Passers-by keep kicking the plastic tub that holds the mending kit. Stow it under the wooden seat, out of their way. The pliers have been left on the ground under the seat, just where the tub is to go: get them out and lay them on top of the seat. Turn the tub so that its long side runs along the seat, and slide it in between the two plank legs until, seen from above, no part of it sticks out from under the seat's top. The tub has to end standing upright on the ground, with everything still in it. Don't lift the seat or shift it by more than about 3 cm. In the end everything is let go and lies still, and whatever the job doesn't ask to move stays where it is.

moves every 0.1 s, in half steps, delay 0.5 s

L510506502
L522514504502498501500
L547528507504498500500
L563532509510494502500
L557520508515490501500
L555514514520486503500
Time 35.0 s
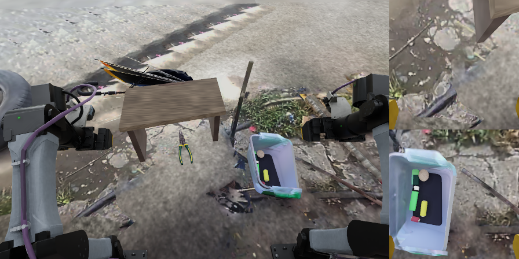C549 R597627352498588547600502501093 L418629349499589545600500502093

L552516520521484501500
L563526521518484503500
L542512520519484501500
L538510523519482501500
L543512522522480500500
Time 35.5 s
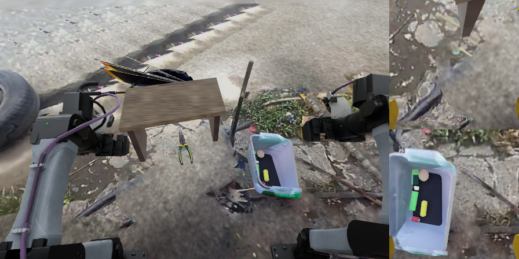C549 R597627352498588547600502501093 L429637349502590543600499498093

L559520520521482501500
L545512517519486501500
L541510522520482499500
L544514525520482499500
L559528524517484500500
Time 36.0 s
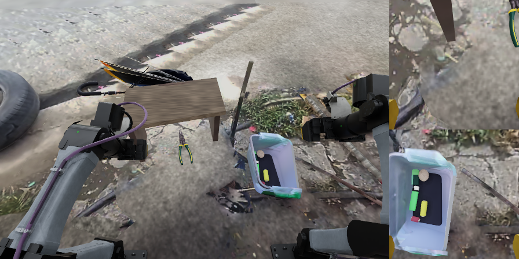C549 R597627352498588547600502501093 L442645351499589546600500501093

L547524522515486501500
L543528527515482501500
L547528528517482500500
L562536528517484500500
L547528524513486499500
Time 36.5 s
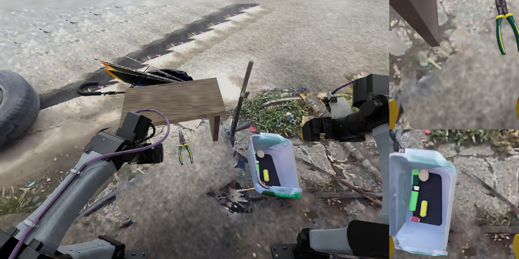C549 R597627352498588547600502501093 L454650352498586552600501503093

L543528529515484499500
L545530534519482501500
L558544534521484501500
L545536528516486502500
L535534537517486500500
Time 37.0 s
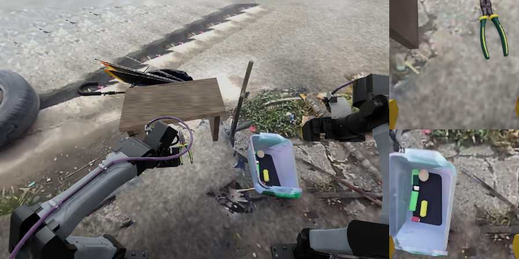C549 R597627352498588547600502501093 L467658354496584555600501505093

L536534546518486498500
L545546551517486500500
L537536539515490501500
L532530546517490500500
L528518551520490497500
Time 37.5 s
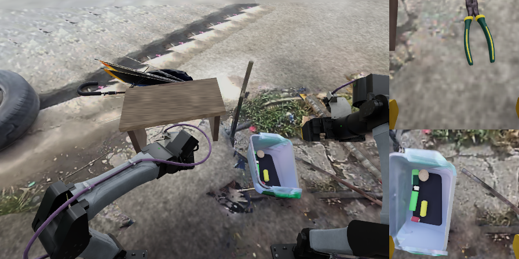C549 R597627352498588547600502501093 L478667357493581558600502509093

L526522555518490496500
L524520550516490497500
L520506544516492497500
L516496542516492497500
L512492541516492497500
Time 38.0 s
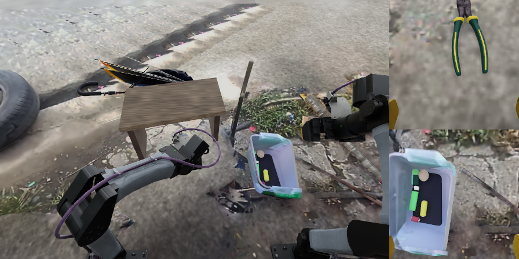C549 R597627352498588547600502501093 L484677363490579561599503513093

L509494538516492497500
L506498534513492499500
L507498533513492500500
L505500532513492500500
L504498534513492500500
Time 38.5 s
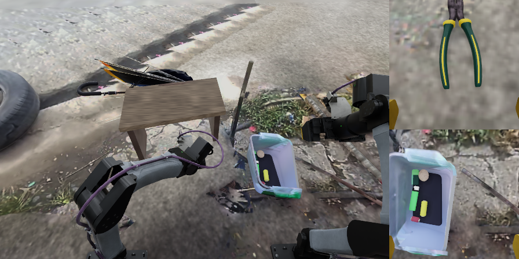C549 R597627352498588547600502501093 L488684368489577563599502514093

L503492531513492500500
L500488528511492500500
L500484523511494500500
L498484523511494500500
L497486520508494501500
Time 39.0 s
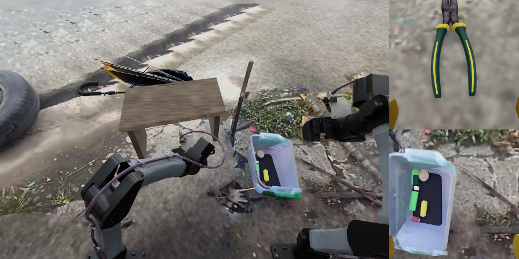C549 R597627352498588547600502501093 L490687371489576564599501515093

L495486519508494501500
L496490518508494501500
L496494511506496502500
L496498505
L499500504
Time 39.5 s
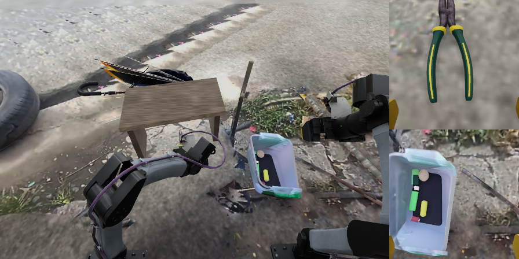C549 R597627352498588547600502501093 L490687372489575566599501515093

hold
hold
hold
hold
hold
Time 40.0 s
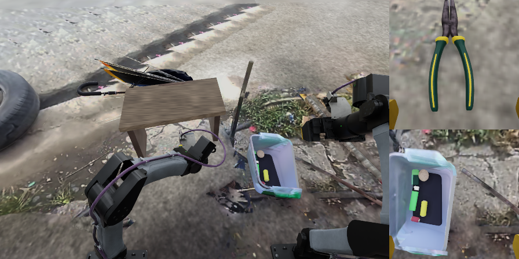C549 R597627352498588547600502501093 L490686374487572568598501518093

L498508506
L496514511498498499500
L490532526
L489542534
L493538531
L499534525
L508528518499506497500
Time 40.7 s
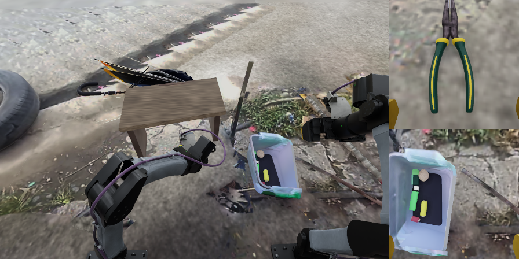C549 R597627352498588547600502501093 L489686375487572568598501518093

L511526515499508497500
L508528512497508497500
L510518508497508497500
L511516506497508497500
L512518502494508498500
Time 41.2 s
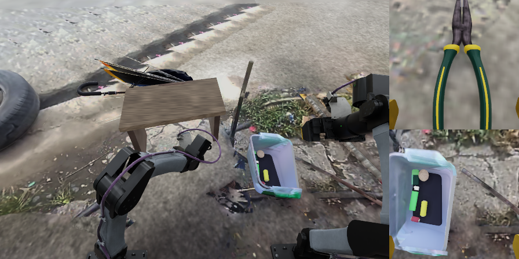C549 R597627352498588547600502501093 L486693381483572568597502523093

L512522502494508498500
L510524502494508498500
L510522502495508496500
L511518500495508496500
L511514498495508496500
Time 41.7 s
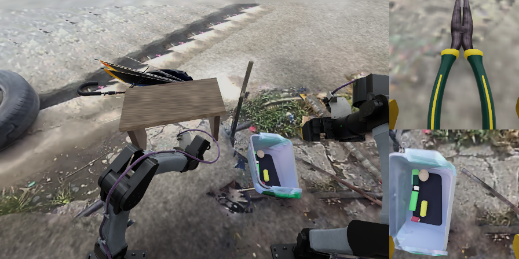C549 R597627352498588547600502501093 L485696383483571568597501523093

L510512495494508498500
L511510493494508498500
L509510493494508498500
L509510493494508498500
L507510492494508500500
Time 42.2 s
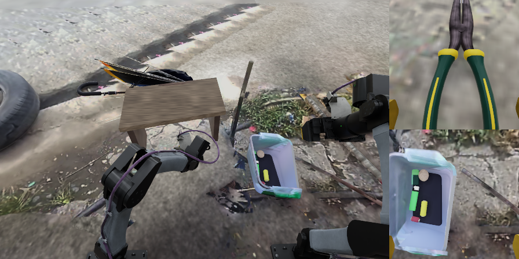C549 R597627352498588547600502501093 L485699385483571568597501524093

L505508493496506500500
L502508494
L500506496
L498506495
L497504497
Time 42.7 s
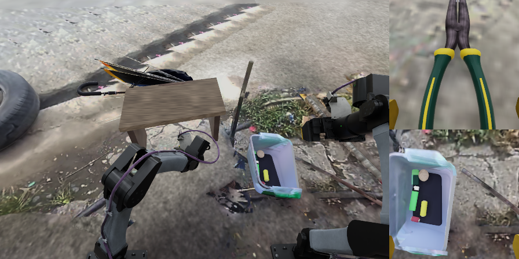C549 R597627352498588547600502501093 L486699385484572568598500522093

L497504497
L497504497
L497504497
L497504497
L497504497
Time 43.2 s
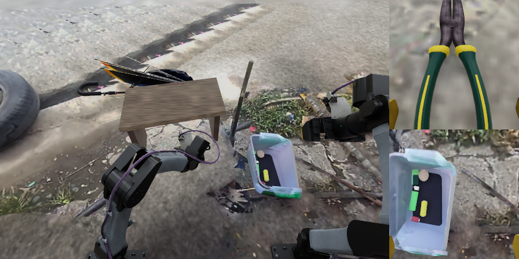C549 R597627352498588547600502501093 L487700384486572567598500520093

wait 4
L500498500500500500460
L500498500500500500460
L500498500500500500460
L500500500500500500460
L500498500500500500460
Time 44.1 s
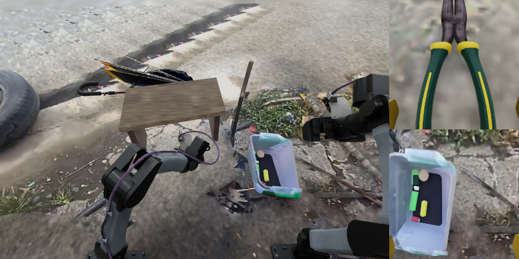C549 R597627352498588547600502501093 L486701384486573567598501520093

L500498500500500500460
L501488496
L501478492
L506454468500502500490
L506432445500506500490
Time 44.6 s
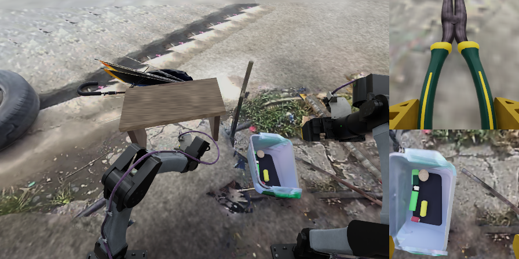C549 R597627352498588547600502501093 L486700384486573567598501520056

L504424420500510500490
L510420410503514499490
L514420416507516494490
L515424420507516492490
L512428421507516492490
L512430421507516492490
L511414412507520494490
L507396407505524493490
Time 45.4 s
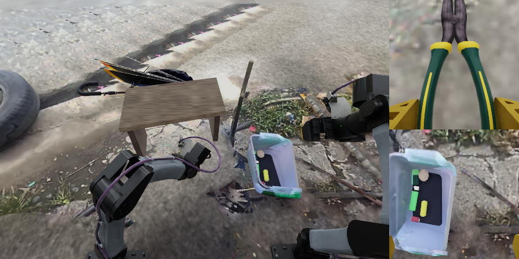C549 R597627352498588547600502501093 L486697373487575565599505514056

L501374423505530493490
L491364445504538495490
L480358473502542501490
L478354490500546504490
L478338507501548503490
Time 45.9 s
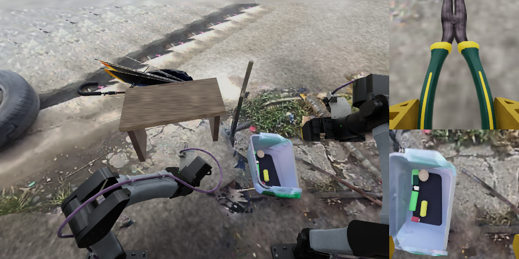C549 R597627352498588547600502501093 L488688354498575566600505498056

L483326511503550499490
L485328505503552497490
L486334497503554499490
L487358489501550498490
L490376486501544498490
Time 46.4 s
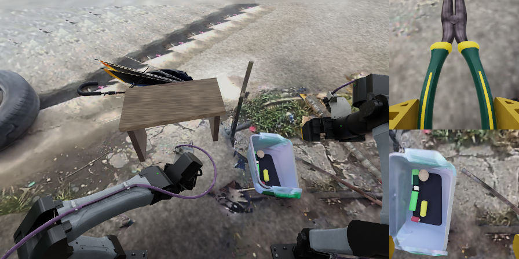C549 R597627352498588547600502501093 L486667346513576564597504476056

L496412483501536498490
L502438484499528497490
L504460482500520496490
L507462488503514493490
L507458492507510492490
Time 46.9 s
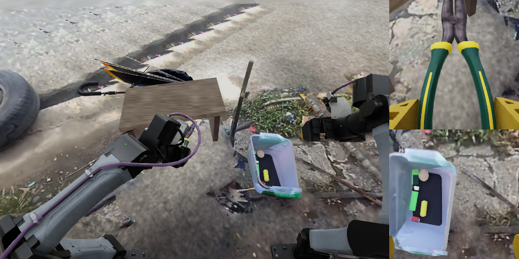C549 R597627352498588547600502501093 L482639351527576559588504453056

L508454496509506488490
L509454499511506489490
L510452502511504487490
L507458503511504489490
L504468501507502492490
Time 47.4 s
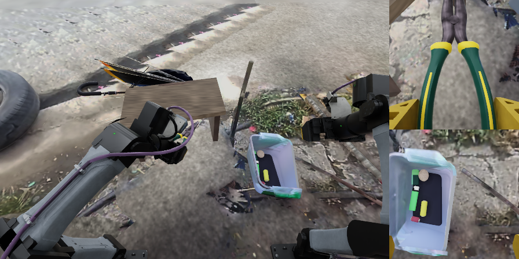C549 R597627352498588547600502501093 L481635349531580552582505443056

L503478499507502494490
L501484498504500495490
L501488498
L500490500
L500492500
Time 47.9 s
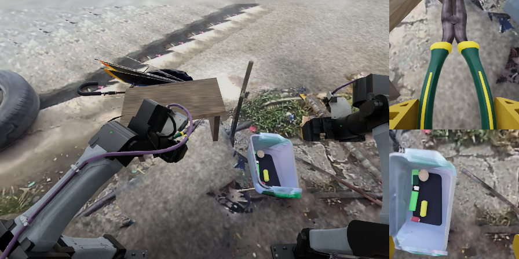C549 R597627352498588547600502501093 L482632349534578552581504441056

L500494500
L501496503
hold
hold
hold
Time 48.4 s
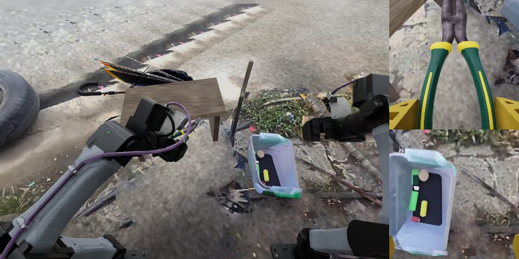C549 R597627352498588547600502501093 L482630349536577553581503441056

hold
L499500515
L496500526
L490500554500502500490
L490506577499506502490
L495516575499508504490
L498522574496512505490
L499518572496514505490
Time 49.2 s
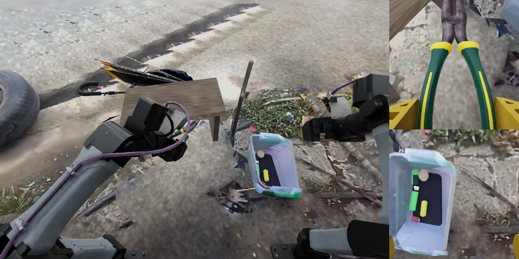C549 R597627352498588547600502501093 L481629349536576554581503441056

L496512586497514503490
L499518559495512502490
L498524557492514504490
L499524559492514504490
L494522579492514504490
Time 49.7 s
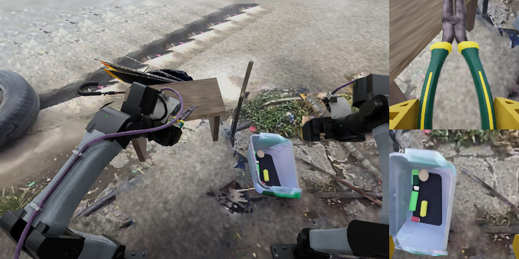C549 R597627352498588547600502501093 L478627363536575555582503443056

L493532553490512505490
L493542547485512505490
L495542547483514504490
L493536564486514503490
L489554569483512504490
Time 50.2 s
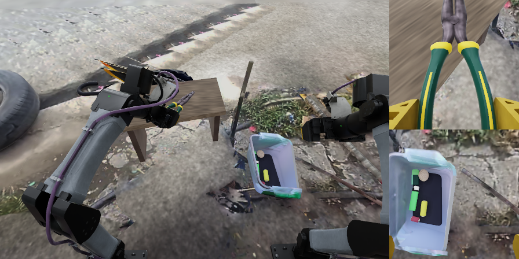C549 R597627352498588547600502501093 L475625378538573557580504440056

L488572555481512506490
L494574532479512505490
L500578517480510503490
L504574508482510502490
L504572508485508501490
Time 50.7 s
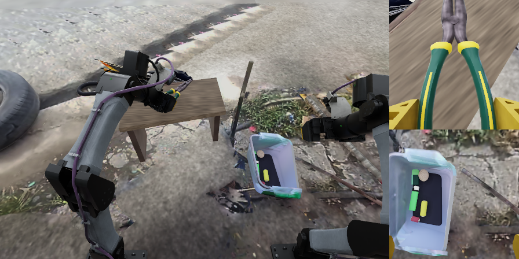C549 R597627352498588547600502501093 L473623392540571558579506438056

L505578510485508501490
L502574511485506501490
L505568510487506500490
L507566509487506500490
L506572507487506500490
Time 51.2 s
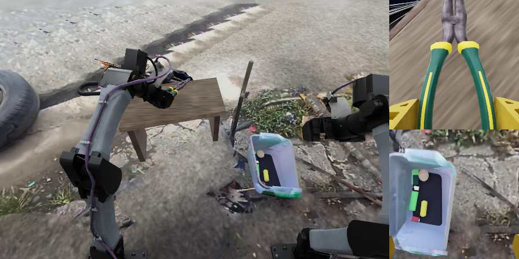C549 R597627352498588547600502501093 L470629402539573556577506437056

L507568505487506500490
L504566506487506500490
L505554504489506500490
L506548502489506500490
L507550498489506500490
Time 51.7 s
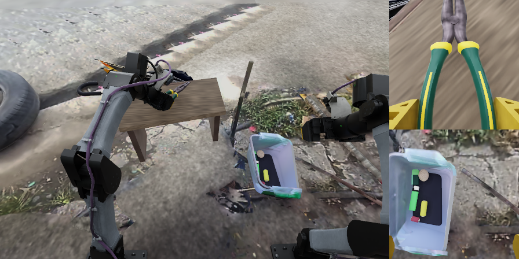C549 R597627352498588547600502501093 L470634403540574554577506436056

L506552496487506500490
L506550496487504500490
L506544496487504500490
L505538498489504500490
L504530500491504501490
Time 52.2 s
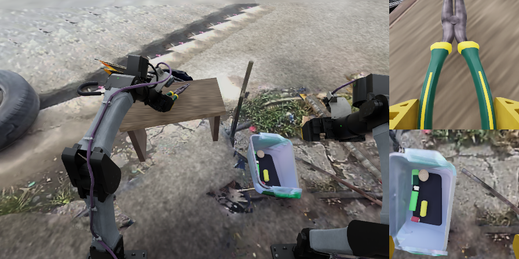C549 R597627352498588547600502501093 L469636404540574554577506436056

L503526499493502502490
L501518496
L500508496
L500506496
L500506496
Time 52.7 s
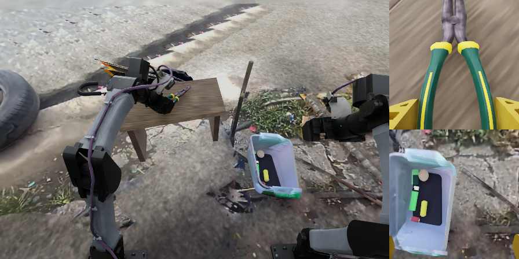C549 R597627352498588547600502501093 L470639404541575552576504435056

L500506496
L498506495
L500506496
L500506496
L498506495
L498506495
L498506495
L500506496497500501530
L500506496497500501529
L500504496497500501525
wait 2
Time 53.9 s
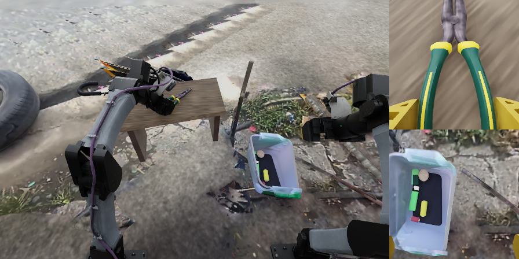C549 R597627352498588547600502501093 L470642405541576550575503434056

hold
R491506501500500500467 L495488496
R482510504501500498467 L494476493
R460524509500502496482 L488448487
R444530513502504494500 L484422481
R455520511505506493500 L485432484
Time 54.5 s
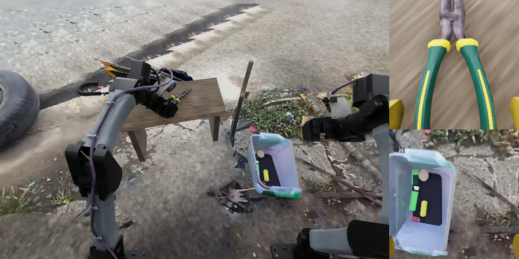C549 R597627352498588547600502501093 L470643404541576549575502434083

R456518514509510493500 L476456461496500499500
R453518517510514491500 L469480441493502495500
R444524518510512491500 L467478428496504494500
R441526521510514491500 L469450412509506488500
R447530523510516491500 L476428405519508484500
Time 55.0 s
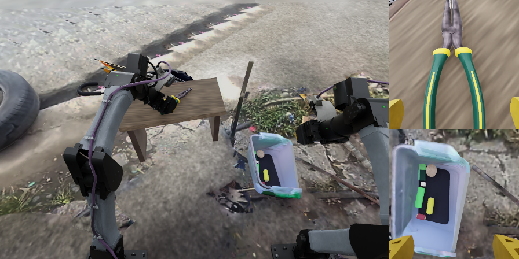C549 R589632353496590543600501506060 L470633403542575552575504434083

R446532525510516491500 L479432409523510483500
R447536527508516490500 L480438422526510482500
R449538528505516491500 L482450427526510482500
R452536527505516491500 L484456430524512481500
R461530524505514491500 L483454425526512482500
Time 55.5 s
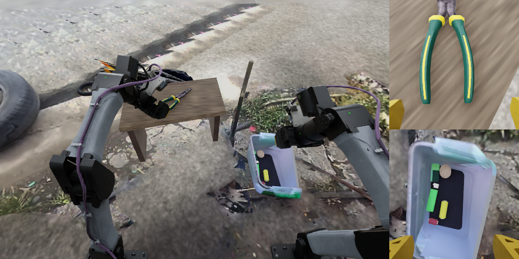C549 R576639354500590544600496507060 L464633392542578546575499434083

R469526520505512491500 L484448423526512482500
R474524518505512491500 L485452422525512484500
R486516514505510493500 L488454425525512484500
R496510509504510495500 L490460434523512485500
R505504508504508495500 L495466445518512485500
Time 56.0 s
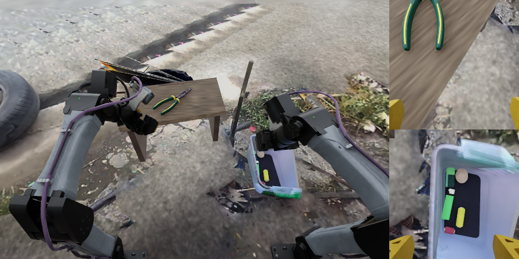C549 R564645357505589545600492505060 L458629375548572549574497432084

R506504507504508495500 L499468452515512489500
R504504506504506495500 L503476463512512490500
R504504506503504497500 L503480463508510490500
R503506503 L505484463505510491500
R504506501 L503484463505508491500
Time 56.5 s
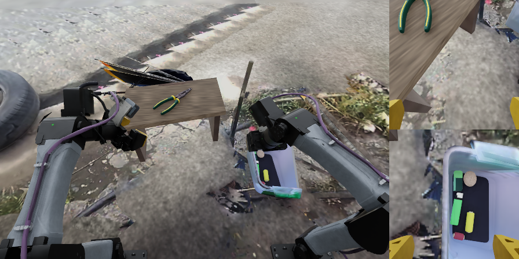C549 R558648359508589545599490502060 L452625359555563555572499430084

R502504501 L505486463505508493500
L505486463505506493500
L504486465505506493500
L504486465503506493500
L506488472503506493500
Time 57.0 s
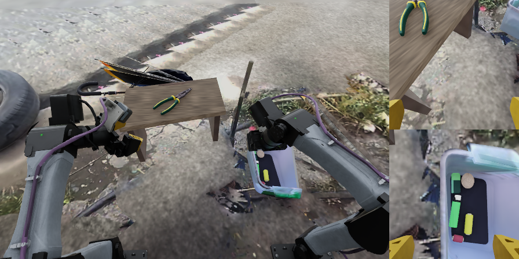C549 R558648359510588547599489500060 L450622354558558557570500428084

L508488478503506493500
L509490482500506494500
L508488484500504494500
L508488484502504494500
L507488486502504494500
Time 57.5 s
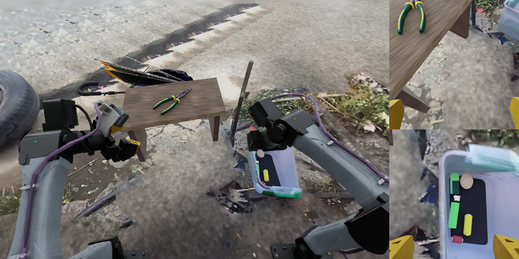C549 R559649360511588547599488499060 L449622351559556557569501428084

L507488488502504494500
L504492489
L502494494
hold
hold
